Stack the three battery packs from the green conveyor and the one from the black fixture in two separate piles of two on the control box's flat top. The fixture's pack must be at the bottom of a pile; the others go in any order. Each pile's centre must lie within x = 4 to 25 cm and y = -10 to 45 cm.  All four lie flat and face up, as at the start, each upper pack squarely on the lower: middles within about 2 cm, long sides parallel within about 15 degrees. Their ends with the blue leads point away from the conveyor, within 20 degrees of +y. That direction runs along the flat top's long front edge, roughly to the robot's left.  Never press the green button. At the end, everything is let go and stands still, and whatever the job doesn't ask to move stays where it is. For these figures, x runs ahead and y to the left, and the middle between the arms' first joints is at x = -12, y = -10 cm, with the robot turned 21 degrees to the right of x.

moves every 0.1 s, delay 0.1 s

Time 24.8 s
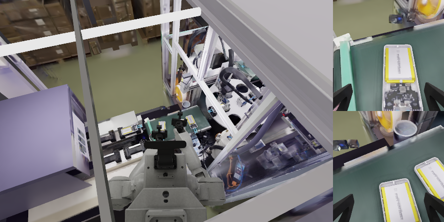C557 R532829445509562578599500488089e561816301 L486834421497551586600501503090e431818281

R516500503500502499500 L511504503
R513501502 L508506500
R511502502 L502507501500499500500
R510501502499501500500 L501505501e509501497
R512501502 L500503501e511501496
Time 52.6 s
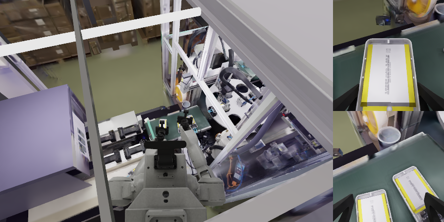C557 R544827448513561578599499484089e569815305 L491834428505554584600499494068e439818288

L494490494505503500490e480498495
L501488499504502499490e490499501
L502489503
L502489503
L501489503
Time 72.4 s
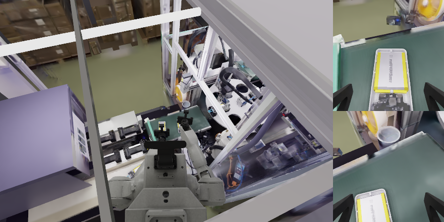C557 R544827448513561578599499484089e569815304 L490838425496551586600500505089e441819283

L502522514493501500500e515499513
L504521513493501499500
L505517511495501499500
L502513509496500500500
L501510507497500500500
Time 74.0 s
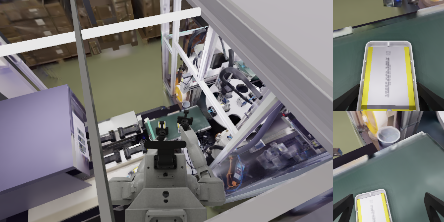C557 R544827448513561578599499484089e569815304 L490849433497563577600501503068e445818292

L494454492509505499490
L488453487514508499490
L486466486513508500490
L485483487508505501490
L492491494505502501490
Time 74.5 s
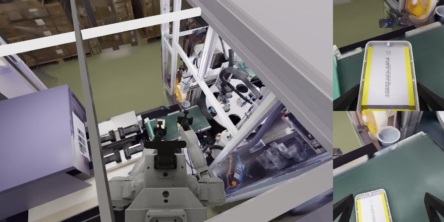C557 R544827448513561578599499484089e569815304 L487833427506553585600500493068e434818287

L501489499504501499490
L504489502503500499490
L502490502
L502491502
L502491502
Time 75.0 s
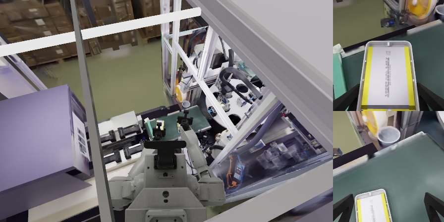C557 R544827448513561578599499484089e569815304 L486833426507551585600501491068e430818285

L501493502
L501496501
L501497501
hold
hold
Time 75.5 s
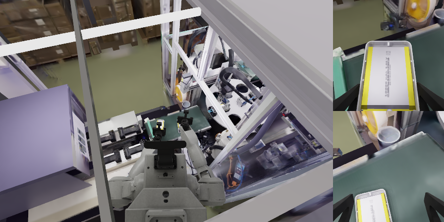C557 R544827448513561578599499484089e570815304 L486831426507550586600500492068e430818285

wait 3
R499501498e500501497
R498506492502497500500e504502489
R496511485504494500500e510503478
R495517475505492499500e516503467
R493522468505490499500e518503461
R489522465505489499500e518501460
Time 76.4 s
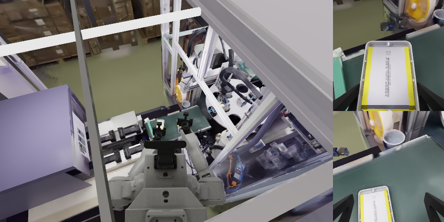C557 R542829444506555583600501492089e573815297 L486831426507550586600500492068e430818285

R489517467504489499500e517500464
R489513472503490499500e514499471
R494508481502494499500e509499481
R497503492e504499492
R498498499
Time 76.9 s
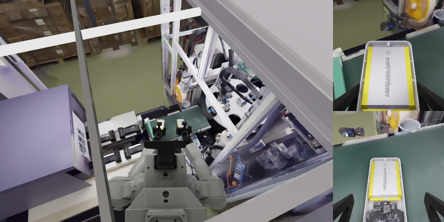C557 R538837430495551586600500507089e580815282 L486831426507550586600500492068e430818285

R498497500
R498498500
R498499500
hold
hold
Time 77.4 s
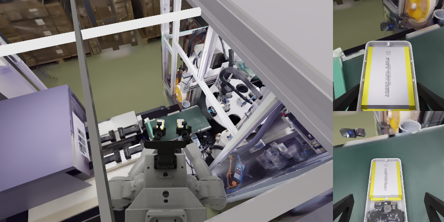C557 R538837430494551586600499507089e580815283 L486831426507550586600500492068e429818284

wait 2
R499504503499500500500 L498500494500502500490
R499508506498500500500 L496500488500503500490
R498516512495500499500 L490502476500506500490
R498524516492500499500 L486506466499507500490
R495526519492500500500 L483508461498508501490
R495515514495500501500 L486507472498505501490
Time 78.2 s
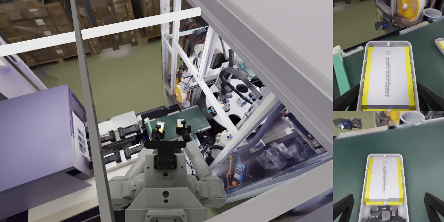C557 R538844435495557582600498508089e578816288 L485830417515549586598499483068e421816278

R497510509496500501500 L489505475499505501490
R497509508497500500500 L489501476500505500490
R498510506497500500500 L490500471500507500490
R498509504e502498509 L486505469499507501490
R498506503498500501460e504498507 L486507468499507501490
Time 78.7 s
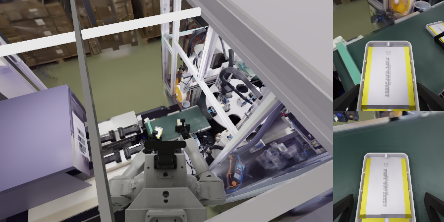C557 R536850439495562579600498508089e576815294 L480830404524549584596500473068e408812268

R499503503498500500460 L486505469499506501490
R503502503499500500474 L486505469499506501490
R504502501499501499483 L486504470499507501490
R504502500499501499483 L486506470498507501490
R503502500499501500483 L485507470498506501490
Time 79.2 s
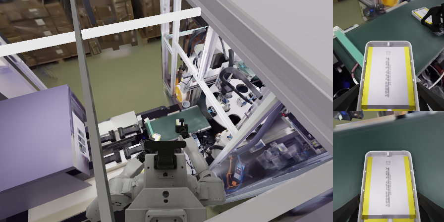C557 R534850440493562578600500509068e576815296 L475831390533550580592500461068e393803258

R502496499 L485506470498506501490
R502490499e507498502 L486507469498507501490
R496480499e506498503 L485507469498507501490
R491469501 L484508470498507501490
R479472502 L484508470497507502490
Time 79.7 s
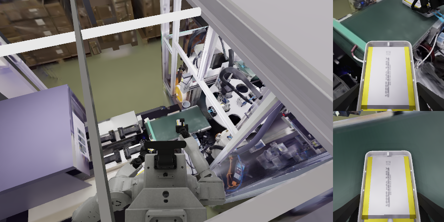C557 R535848438495566575600498508068e577815296 L469833376542551575587500451068e379792251

R469481501503500501490 L484509470497507502490e476472487
R463492499 L482509468497507502490e475468487
R459496496e481503504 L480510466497507502490
R460496497501501502490e482502505 L481513462496509502490
R474493501 L485510473497506502490
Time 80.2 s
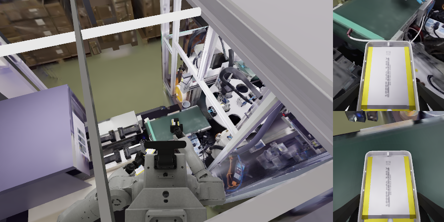C557 R520844436496565576600498508068e570816297 L461835362550554568580500441068e366777246

R475492502 L484510474497506503490
R471493501 L483508472497507502490
R464494500502502500490 L480511465496509503490
R468494499 L484513473496506503490
R470493499e485500505 L485512477497505502490
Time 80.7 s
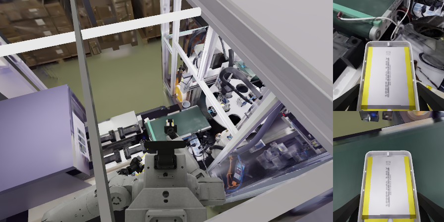C557 R507845435497565576600498506068e562817299 L454839349555558559573501431068e355761247

R473493500e487500505 L483512479498506501490e479468520
R476494502 L477518478497507503490e477464528
R472494501 L473523477497508504490e479466530
R472492500 L472524486498508504490
R477493500502501502490 L475526491498507503490
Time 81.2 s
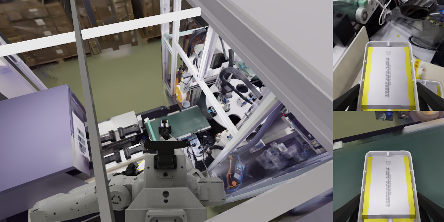C557 R495845433497565576600498505068e554817300 L447844339561560551564500423068e347748255

R491493503 L479528495499505502490
R498495504 L480529497499504501490e499504508
R500494503 L485527499e501508507
R501494503 L489522504500502501490
R501494503e494500498 L491515509
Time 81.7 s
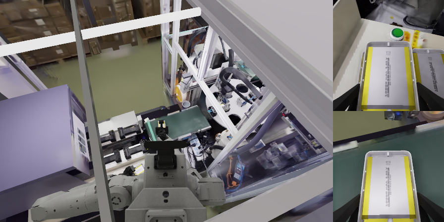C557 R490845432497565576600499505068e550817299 L440857334565563543557498418068e346748257

R500494503e494500498 L496512505
R499496501 L498510499
R496497500 L497509498
R497498500 L496507500499499501514
L495505502500499501514
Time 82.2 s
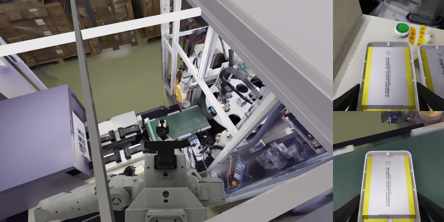C557 R491844433498563577600498503068e549817299 L440860336565562544556500417068e348752256

L495504501500499501512
L495505499
L495500499
L495496499
L497488499
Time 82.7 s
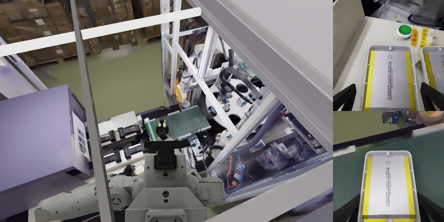C557 R491843433498563577600499504068e549817299 L439860337565561545557501418080e348752257

L500484497e489479515
L500485496e490479516
L499488498
L498493500
L500495499
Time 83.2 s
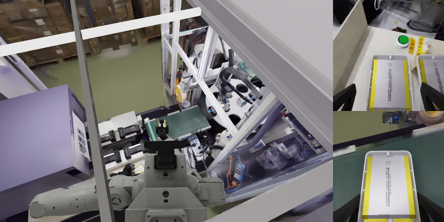C557 R491843433498563577600499504068e549817299 L440852338565561545557501418080e344745261

L501497497
L502497496
L502496497
L501497497
L501498497
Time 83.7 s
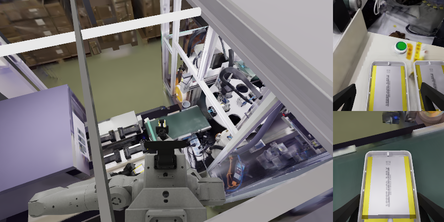C557 R491843433498563577600499504068e549817299 L442849337565561545557501418080e343743263

L499500498e498495507
L497502499e498496506
L497501501
L497500504
L498502499
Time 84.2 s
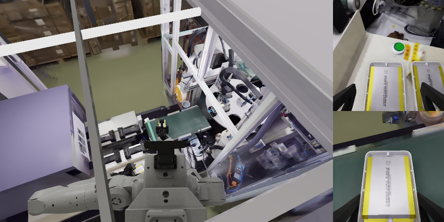C557 R491843433498563577600499504068e549817299 L442848337565562545557500418080e343741264

L498502499
L498502499
L498501499
L499501499
hold
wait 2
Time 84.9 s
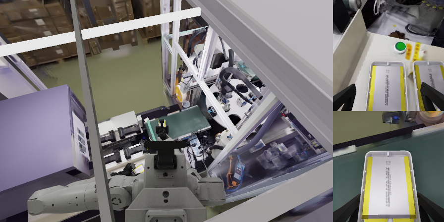C557 R491843433498563577600499504068e549817299 L442848337564562545557501418080e343742264

R500505500 L505498503500498500509
R501511500 L510495506500496499509
R501516499 L518490512501493498506
R502519498 L523486517502492497500
R501516498 L524485520502491497500
R502513498 L523486523502491497500
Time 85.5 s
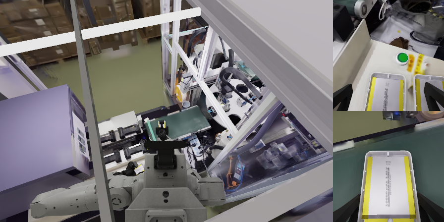C557 R490848433497563578600499504068e549817299 L448846341560561551565500424089e345747261

R502508500 L521487525502492497500
R502506500 L520487526503492497500
R502505500500500499523 L518487527503492497500
R502504500500500499523 L518488527503493497500
R502504500499500500518 L517488528503493497500
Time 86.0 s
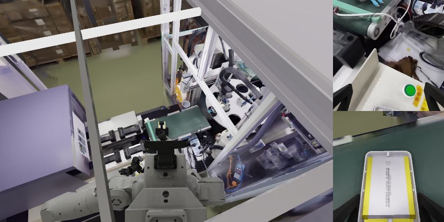C557 R490851433498563578600499503079e549817298 L456841353554558561575500434089e352761256

R502504499 L516488529503493498500
R501499498 L517489528502493498500
R501493498 L518489528502493497500
R506479498 L517489528503492497500e527534497
R511471498499501500500e498501495 L514492526502493498500e527532498
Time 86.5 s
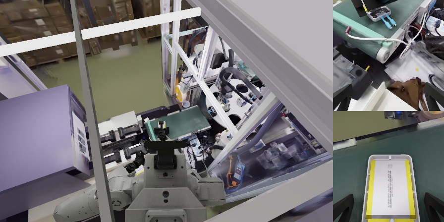C557 R490847433497563578600499505089e549817298 L463836366548554570582501443089e362776256

R512476500e497501496 L511495518501495498500
R517486502500503500500 L509497520501494499500
R520490503 L510497526502492500500
R525495503499503499500 L513497530502492499500
R530496506499504499500 L517496529502492498500
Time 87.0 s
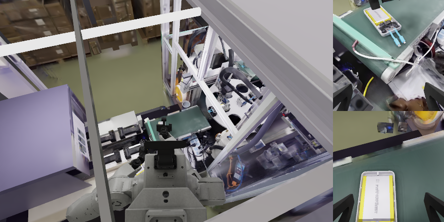C557 R496835435499562579600500502089e550817298 L469833376540552576588500453089e374789257

R532498507499504499500 L514498530501491499500
R530498507 L513499531501491500500
R530498507499503500500 L515498530501491499500
R530498507499503500500 L515499530501491499500
R528498506500503500500 L515501530501491499500
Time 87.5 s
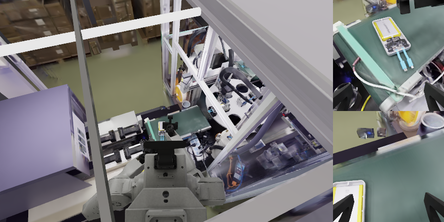C557 R511833439504562578600499495089e554817299 L475832390528550582594500467089e390803262

R528497506500503500500 L515501530501491499500
R529498507499503500500 L514501530501491499500
R530497507499503500500 L514502530500491500500
R529497507 L514503530500491500500e545517516
R529496507500502500500 L515503530500491499500e546515516
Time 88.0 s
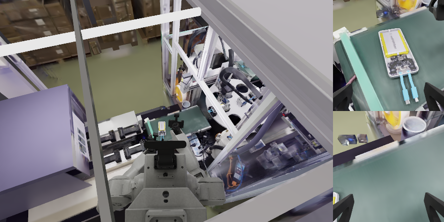C557 R524831442508562578600499490089e558817300 L481833404515549586598501482089e408812270

R529496508499503499500 L516503528500491499500
R527497507499503499500 L513503526500492500500
R517498505 L509501520500494500500
R515500503499502500500 L507501516500495499500
R515501503 L506502514500495500500
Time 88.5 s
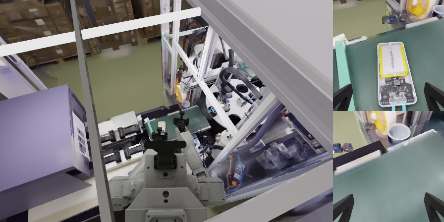C557 R536828446512561578599499486089e563816302 L487834416504549587600499496089e426817278

R514501503e513498504 L506504513500496500500
R512500502500501500500e514497504 L506502511500497500500e524503503
R514499503 L503500511500497500500e523502501
R510501501 L505502508500497499500
R508502501499501500500 L507504505
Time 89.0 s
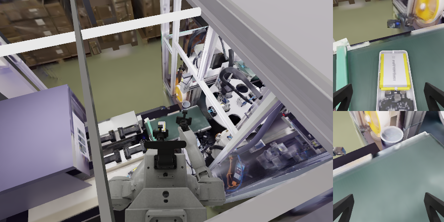C557 R542827448513561578599499485089e567815303 L488834422498548588600500503089e435819281

R507502501 L504504506500498500500
R508501502 L502502508500497500500e518501502
R506502501 L501500507e515501501
R504502500 L504500502
R503503500 L503502499
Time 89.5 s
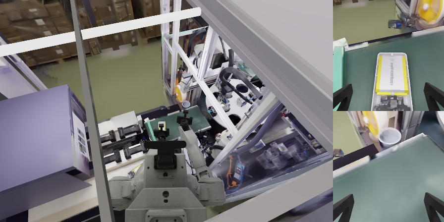C557 R543826448513561578599499484089e567815304 L490834424495548587600500506089e441819282

R503503500 L499503500
R503503499 L499503500
R503503499 L499502500
R502503499
R501502500
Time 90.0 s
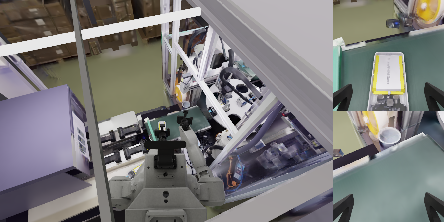C557 R543826448513561578599499484089e568815304 L490835424495549587600500505089e441819282

hold
hold
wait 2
L500505502498500500500
L500509505
L500516510495501500500
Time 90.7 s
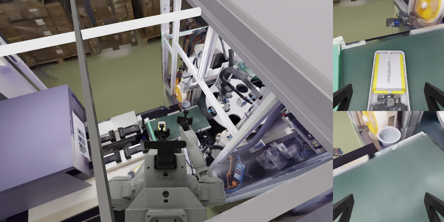C557 R543827448513561578599499484089e568815304 L490837424495550587600500505089e441819282

L501519513494501500500
L501518515494500500500e514499514
L502518515494500500500e514499514
L504515511495501499500
L503511509497501500500
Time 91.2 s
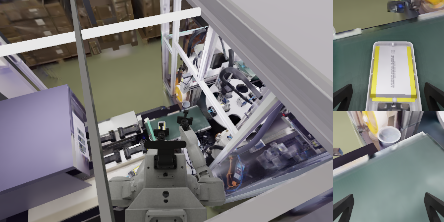C557 R543827448513561578599499484089e568815304 L489847430496559581600500505089e445819287

L501507507498500500500
L501506505
L502504504498500500460
L502503504498500500460
L503502502499501500474
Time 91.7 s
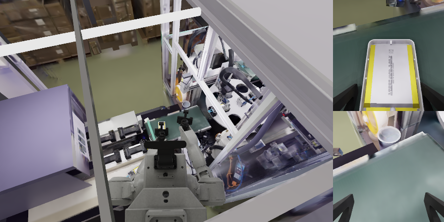C557 R543827448513561578599499484089e568815304 L489850432496561579600501505072e446818290

L503502500499501499483
L501501500500501500483
L502501499500501500483
L502495500
L502490500
L501476498
L499463497502501499490
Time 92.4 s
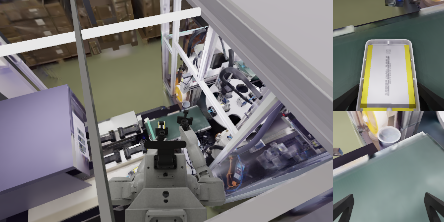C557 R544827448513561578599499484089e568815304 L490850432497563578600501503068e445818291

L494453492510505499490e473501490
L488451487514508500490e454500484
L483465487513507501490
L482479489510504501490
L493488495505502500490
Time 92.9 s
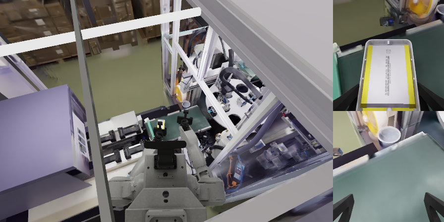C557 R544827448513561578599499484089e568815304 L487834427506553585600500493068e433818286

L501489498503501499490
L502488502
L502489503
L501490503
L501490503
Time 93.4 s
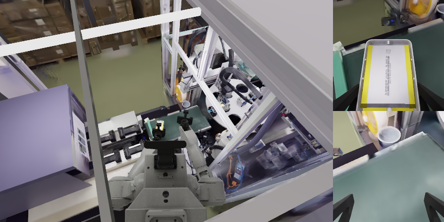C557 R544827448513561578599499484089e568815304 L485834425507552585600500492068e430818284

L501491502
L501494502
L500497501
hold
hold
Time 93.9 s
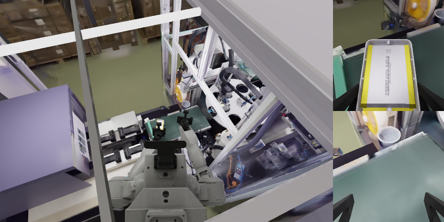C557 R544827448513561578599499484089e568815304 L486832426507550586600500492068e429818284

hold
L498500494500502501490
L496500487500503500490
L491502475500506500490
L486505466499507501490
L483507461499508501490
L487505472499506501490
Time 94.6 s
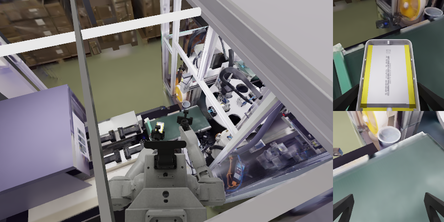C557 R544827448513561578599499484089e568815304 L484830416515549586599499483068e421816277

L488504472499506501490
L488501470500507500490
L488500463500509500490
L486507471498506502490
L487508471498505501490
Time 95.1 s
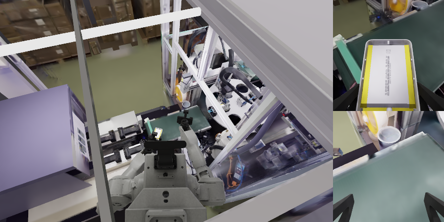C557 R544827448513561578599499484089e568815304 L479830401525549583596500471068e405811266

L489503469499507500490
L489500463499508500490
L487506471498506502490
L489507474498505501490
L492504473499506500490
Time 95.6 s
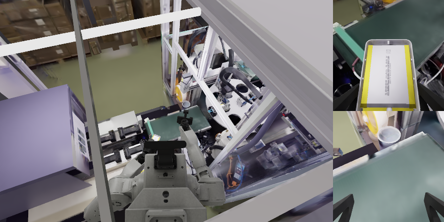C557 R544827448513561578599499484089e568815304 L474832387533551579592501461068e391802257

L491502469499506500490
L489507467498506502490e476477480
L489509467498506502490
L491507467498506501490
L492507466497507501490
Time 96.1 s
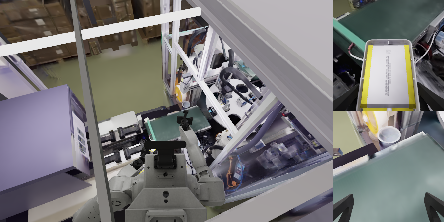C557 R544827448513561578599499484089e568815304 L471833373541552575588500452068e380792249

L490506468498507501490
L489507466498507502490
L490509462497507502490
L491510459497507502490
L493508470497505502490
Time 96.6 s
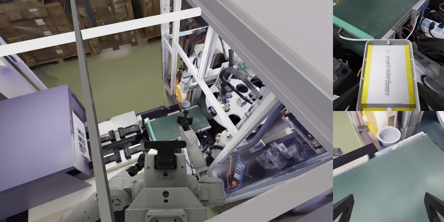C557 R544827448513561578599499484089e568815304 L467835358549554569581500442068e368779244

L492508471497505502490
L492507468498506502490
L491508462498508502490
L493510468496506502490
L493509472497505502490
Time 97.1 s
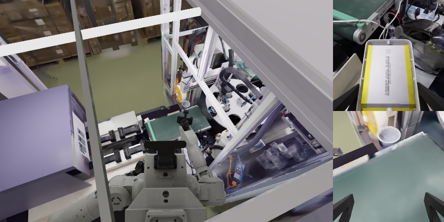C557 R544827448513561578599499484089e568815304 L464838342554558561575500434068e359766242

L493506474498505501490
L492508470498506501490e479472516
L489514467497507503490e478471522
L486516472498507503490
L482518480499506503490
